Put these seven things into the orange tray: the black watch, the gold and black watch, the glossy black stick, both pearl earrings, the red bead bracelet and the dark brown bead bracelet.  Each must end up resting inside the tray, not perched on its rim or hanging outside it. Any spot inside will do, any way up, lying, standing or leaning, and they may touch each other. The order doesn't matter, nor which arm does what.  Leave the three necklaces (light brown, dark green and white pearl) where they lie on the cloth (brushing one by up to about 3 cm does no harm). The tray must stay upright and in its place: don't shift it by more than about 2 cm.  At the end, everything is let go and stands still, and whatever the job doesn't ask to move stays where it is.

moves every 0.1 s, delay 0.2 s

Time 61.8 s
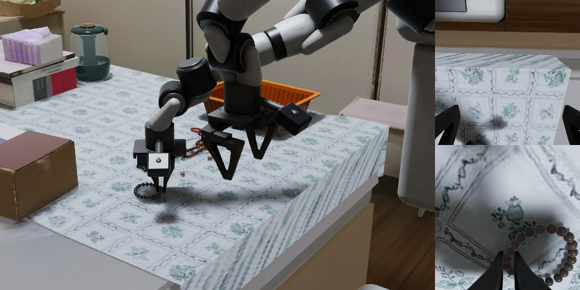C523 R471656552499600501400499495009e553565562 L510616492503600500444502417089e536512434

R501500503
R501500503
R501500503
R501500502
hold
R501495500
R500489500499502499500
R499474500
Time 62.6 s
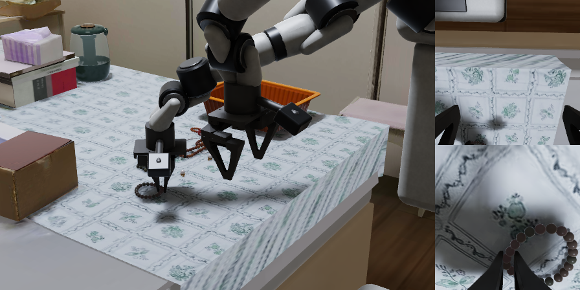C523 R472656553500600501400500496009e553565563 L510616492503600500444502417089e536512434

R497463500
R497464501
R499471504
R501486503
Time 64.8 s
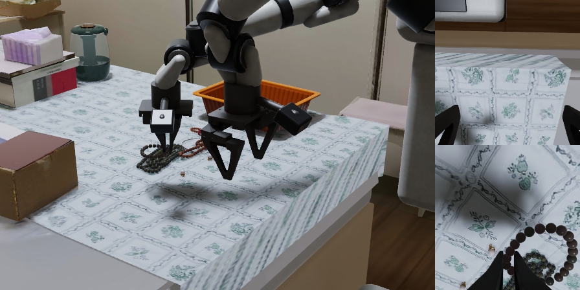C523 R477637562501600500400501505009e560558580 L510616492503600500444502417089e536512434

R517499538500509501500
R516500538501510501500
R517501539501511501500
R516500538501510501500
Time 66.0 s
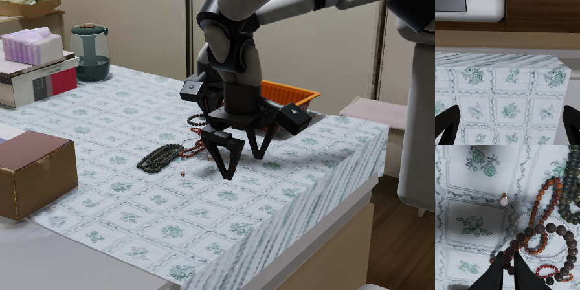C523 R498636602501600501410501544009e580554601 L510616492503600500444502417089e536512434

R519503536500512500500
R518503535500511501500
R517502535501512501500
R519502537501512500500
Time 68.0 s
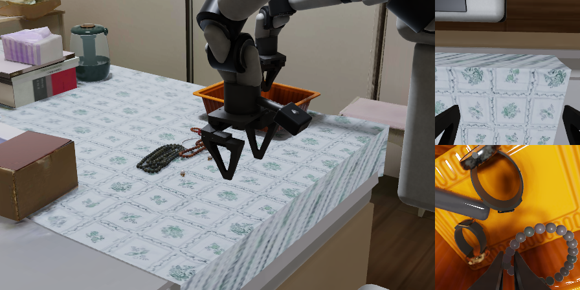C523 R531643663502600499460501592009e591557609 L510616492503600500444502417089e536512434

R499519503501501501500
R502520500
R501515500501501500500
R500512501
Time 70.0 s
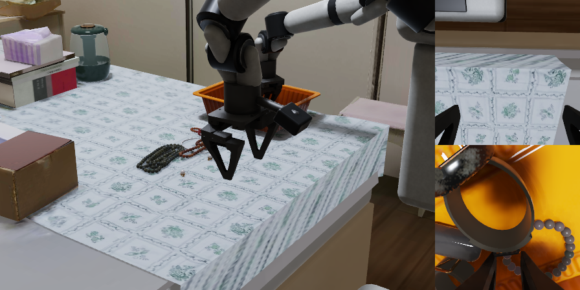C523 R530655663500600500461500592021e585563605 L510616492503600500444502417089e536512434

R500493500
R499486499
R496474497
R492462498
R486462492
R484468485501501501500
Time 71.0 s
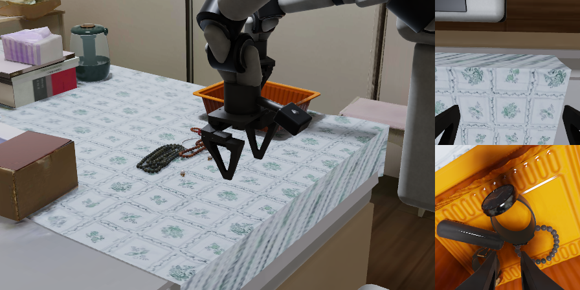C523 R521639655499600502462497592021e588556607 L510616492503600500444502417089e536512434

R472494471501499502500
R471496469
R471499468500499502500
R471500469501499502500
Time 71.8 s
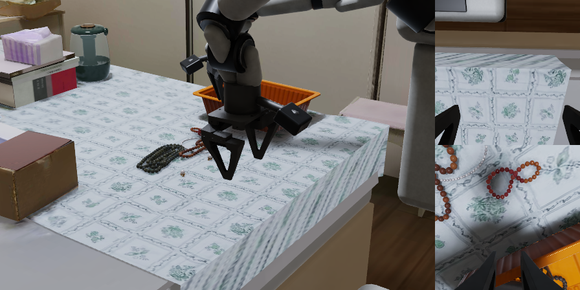C523 R500638633494600505459493591021e578558601 L510616492503600500444502417089e536512434

R491509490
R492512490
R491510487
R493504492
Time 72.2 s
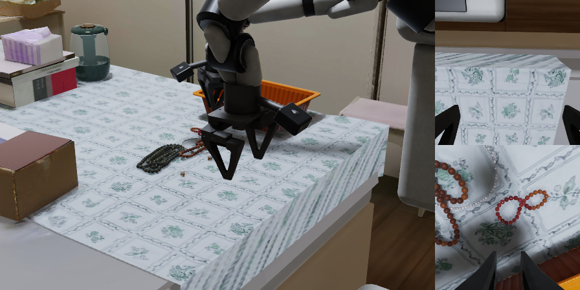C523 R496641628493600506459492591021e574560598 L510616492503600500444502417089e536512434

R497505496500500501500
R498506499
R499508498
R498506498
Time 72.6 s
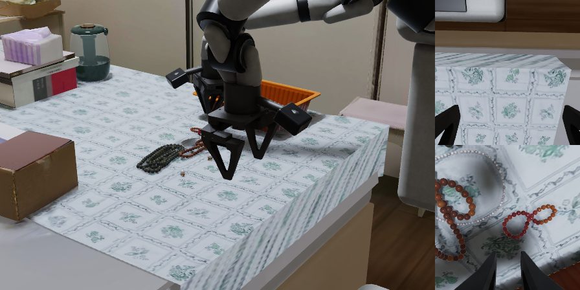C523 R494644626492600506460492591021e572562595 L510616492503600500444502417089e536512434

R498505497
R498505497
R498506498
R498504499
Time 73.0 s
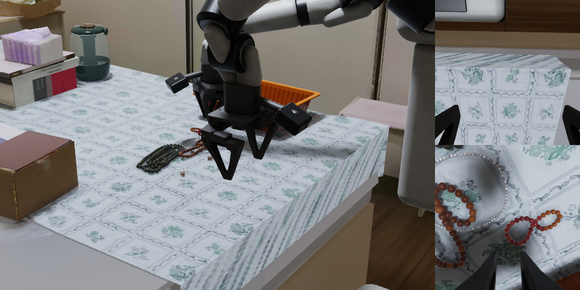C523 R494646626492600505460492591021e571563594 L510616492503600500444502417089e536512434

R499502498
hold
hold
hold
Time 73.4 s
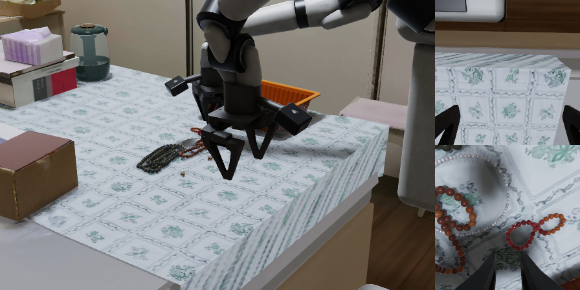C523 R494647625492600506460492591021e570564593 L510616492503600500444502417089e536512434

R500504502
R501508504
R501515503
R501519500
R500519497500499499500
R499515496
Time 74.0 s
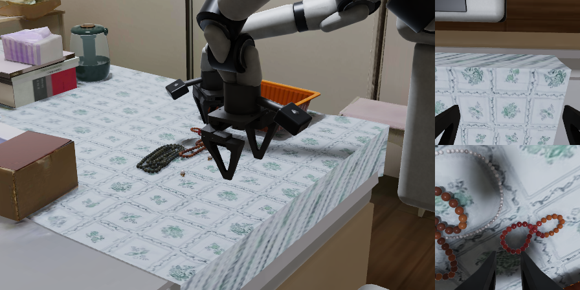C523 R494652627492599506460491591021e569565592 L510616492503600500444502417089e536512434

R498510497
R498507498
R499504499500500500485
R499502498500500500485
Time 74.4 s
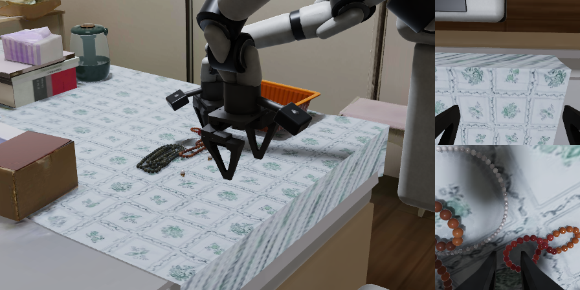C523 R494656627492600506459491591021e567566589 L510616492503600500444502417089e536512434

R501500497500500500495
R501500496
R501500497
R503500502
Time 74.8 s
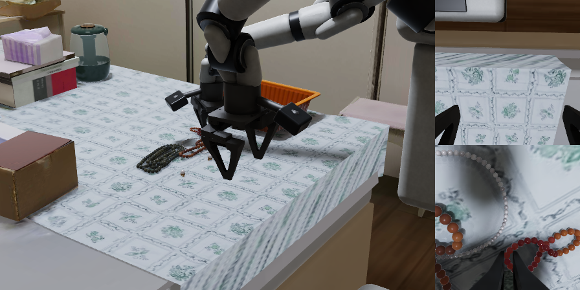C523 R493656625492599506458491590007e566567589 L510616492503600500444502417089e536512434

R504495502
R503489502
R502475503
R500461505
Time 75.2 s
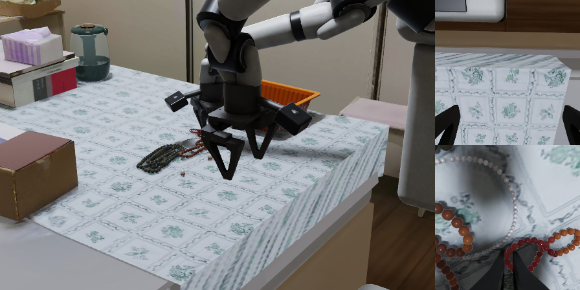C523 R494656624492600505458492591007e568566590 L510616492503600500444502417089e536512434

R500461505
R502468506
R504484503
R503494501
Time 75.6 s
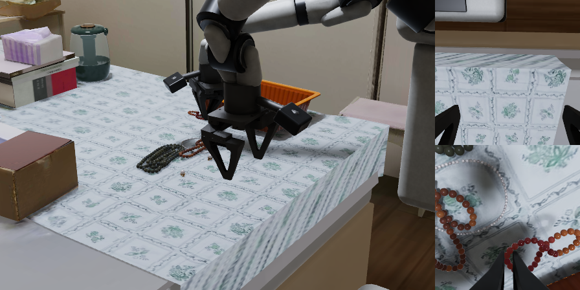C523 R493642626491599507458490590007e571562594 L510616492503600500444502417089e536512434

R503498500
R502499499
R502498499
R502498500
R501498500
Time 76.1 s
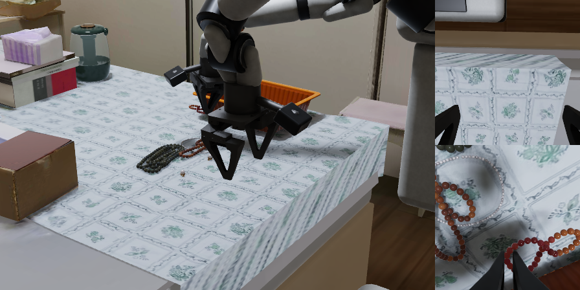C523 R493641626492599507459491591007e572560595 L510616492503600500444502417089e536512434

hold
hold
hold
hold
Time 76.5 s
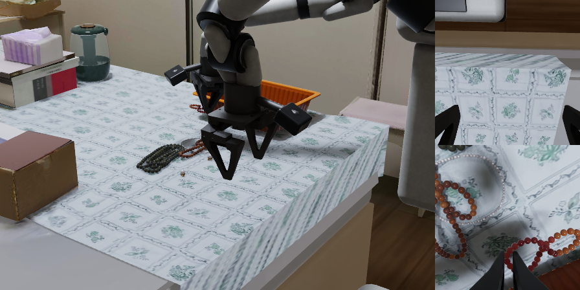C523 R494641626492599506459491591007e573560596 L510616492503600500444502417089e536512434

hold
R503496503
R507491507500499500500
R515490517501496500500
R522491526502494500500
R527495531501493499500
R528497532501493499500
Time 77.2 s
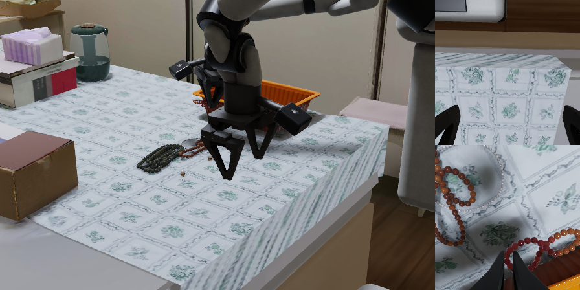C523 R498637630492599506454491588007e578558600 L510616492503600500444502417089e536512434

R526497529502492499500
R526498528502491499500
R526499528501490499500
R527500529501491499500
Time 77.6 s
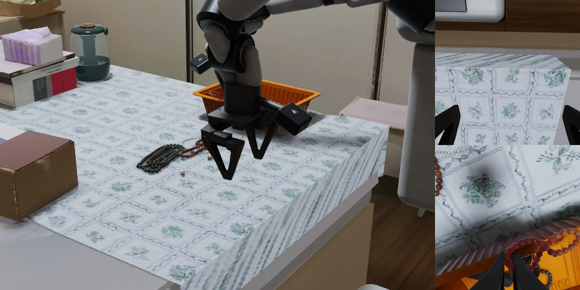C523 R509636641493599507445490583007e588555606 L510616492503600500444502417089e536512434

R527500529502491499500
R526500529502490499500
R526500529502491499505
R527501529502492499500
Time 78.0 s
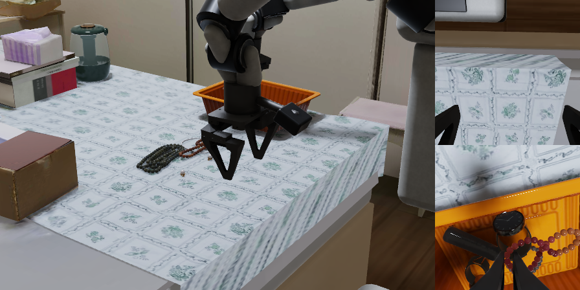C523 R518636652492600506434490574007e595552610 L510616492503600500444502417089e536512434

R526512527502492498500
R522521523502493498500
R514521511501496498500
R507520504500497499500
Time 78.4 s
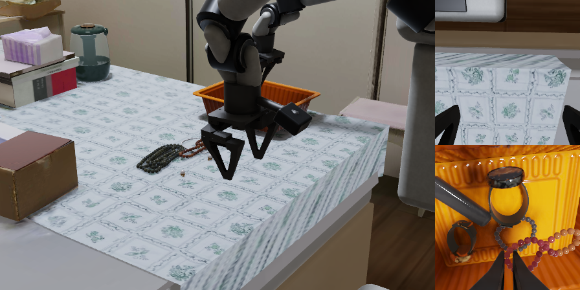C523 R527638662494599508426490566007e600552611 L510616492503600500444502417089e536512434

R501518504501497501500
R499518503
R499519499
R498515499500498500500
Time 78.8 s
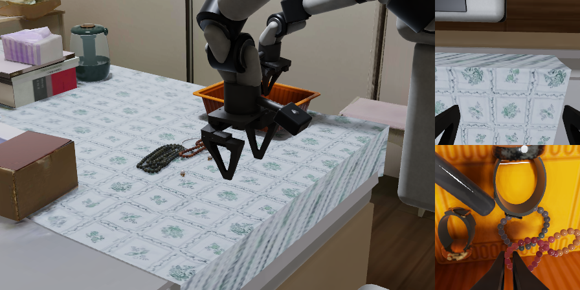C523 R531645664495599508425490565007e599555611 L510616492503600500444502417089e536512434

R497510500
R497509499
R497509499
R498510499
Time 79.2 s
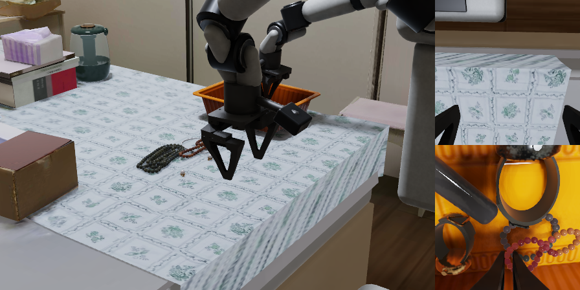C523 R531648664495600508424491565007e598558611 L510616492503600500444502417089e536512434

R498509499
R498509499
R497508499
R497505499500498501514
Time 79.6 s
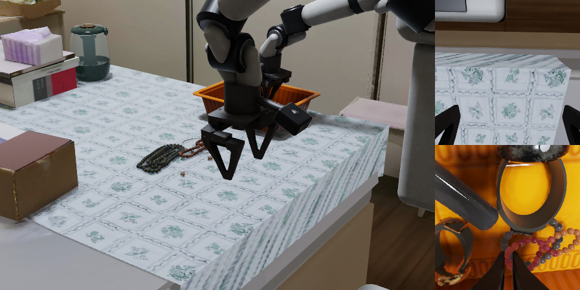C523 R531651664495600508424491565007e597559610 L510616492503600500444502417089e536512434

R497504499500498501513
R498503500501499501509
R499503500
R499503499
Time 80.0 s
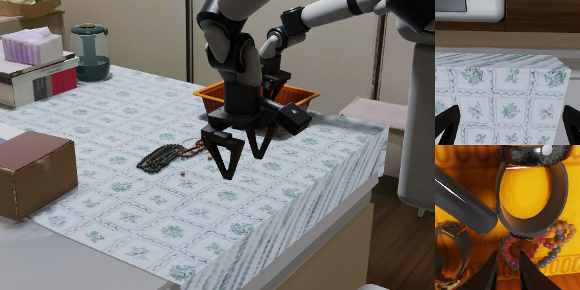C523 R531651664495600508424491564019e596560610 L510616492503600500444502417089e536512434

R500502499
hold
hold
hold
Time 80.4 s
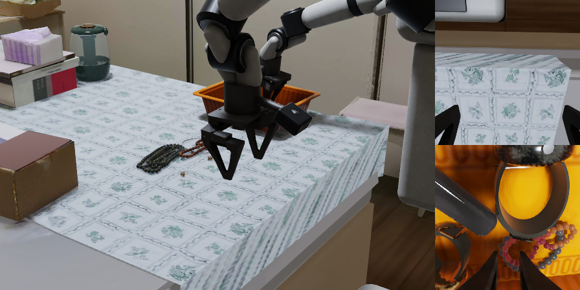C523 R530652664494599508424490564019e596560610 L510616492503600500444502417089e536512434

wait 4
R500494500
R499487499
R496476494500499500500
R494466492500499500500
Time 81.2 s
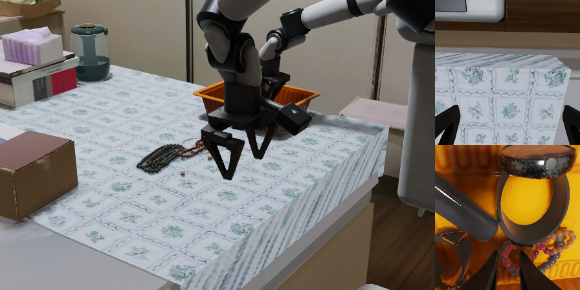C523 R530652662494599508422490562019e597558610 L510616492503600500444502417089e536512434

R489467484499496500505
R487472479499494499505
R487481474499492499500
R485485471499492499500
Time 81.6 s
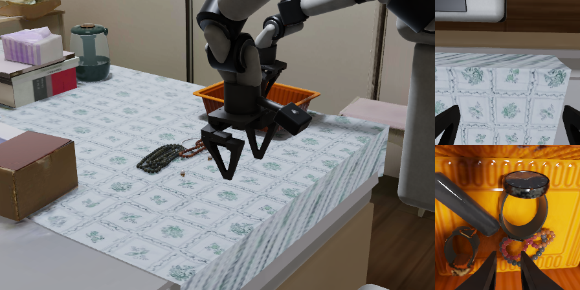C523 R525641656494599508419490557023e600553611 L510616492503600500444502417089e536512434

R485489471499492499500
R485491470499491499500
R483494469499490499500
R481495467499490499500
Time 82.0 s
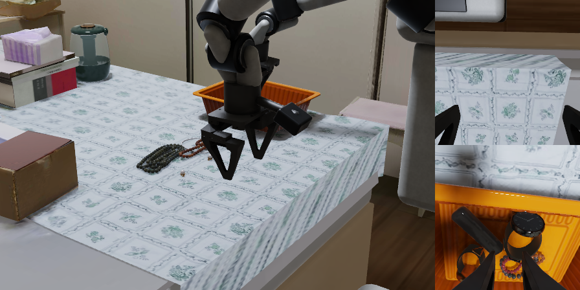C523 R520638645494600507412491547023e600550611 L510616492503600500444502417089e536512434

R480496466500489499500
R481496466500488498500
R481496467499488498500
R480496467499488499500
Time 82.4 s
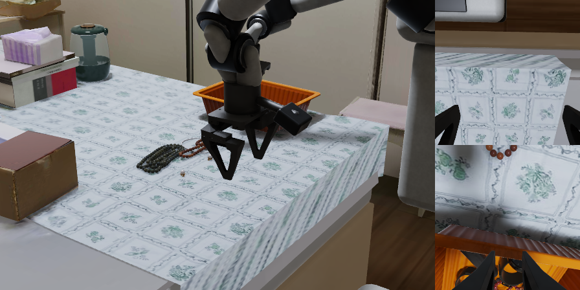C523 R514638632495600506406493534023e597550610 L510616492503600500444502417089e536512434

R480496465499487499500
R481497464499487499500
R481496465500487499500
R481496466500487498500
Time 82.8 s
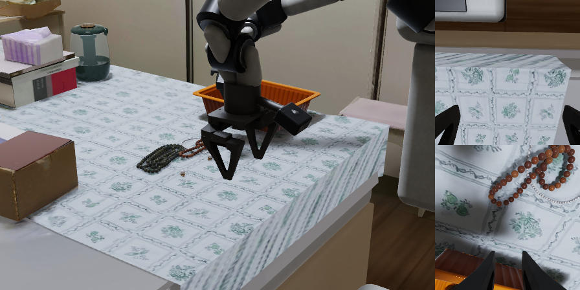C523 R507637619495600503402495519023e592551608 L510616492503600500444502417089e536512434

R481496466500487498500
R480497466499488499500
R483498468500489498500
R483498468500489498500
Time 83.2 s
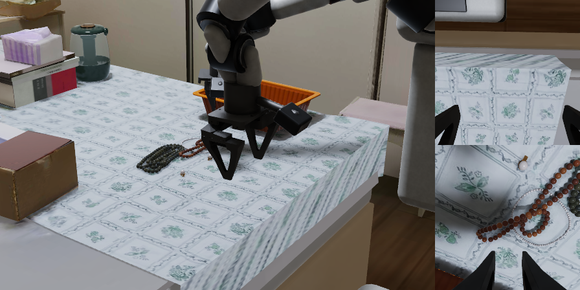C523 R499637605496600502400496501023e586552605 L510616492503600500444502417089e536512434

R482499466500488498500
R482499467500488499500
R483500467500489499500
R483502468499489498500
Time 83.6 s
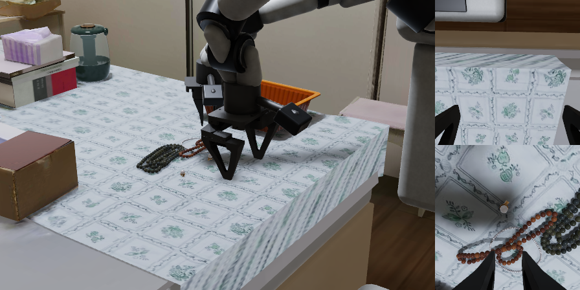C523 R492637593497600502401497486023e579554600 L510616492503600500444502417089e536512434

R484506468499490498500
R485508469499491498500
R490504478500494498500
R492506483500495499500
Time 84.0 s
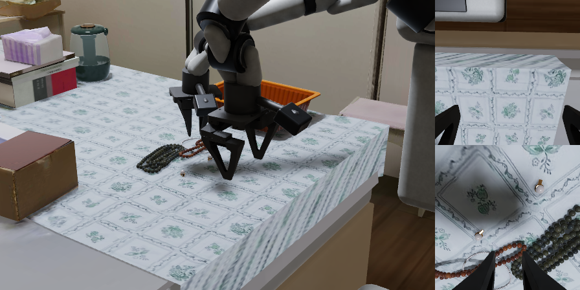C523 R486639581498600501404499472023e572556595 L510616492503600500444502417089e536512434

R493509487500496499500
R494511487499496499500
R494507487499496499500
R495503492
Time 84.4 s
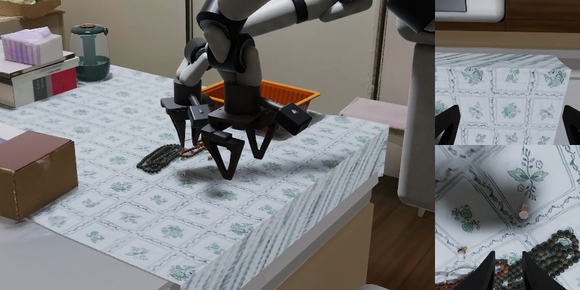C523 R484643575500600501406500466023e568559590 L510616492503600500444502417089e536512434

R497504495
R498506498
R498506498500499500500
R498505498
